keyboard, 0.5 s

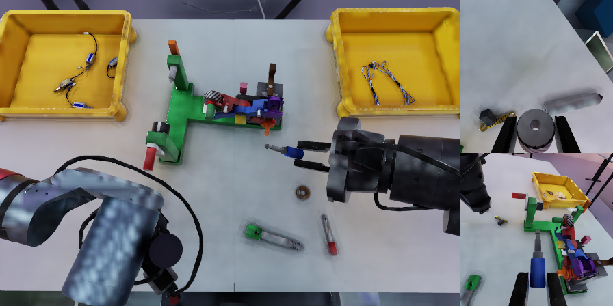R 113 387 114, -83 48 28, 21 -20 96, 16. L -190 533 -19, -27 96 -4, -73 -23 -64, 36. Camera 602, 0 96 29, 100 0 0

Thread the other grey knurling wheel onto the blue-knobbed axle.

R> x16 L> a11 r2 w15 i1 x36
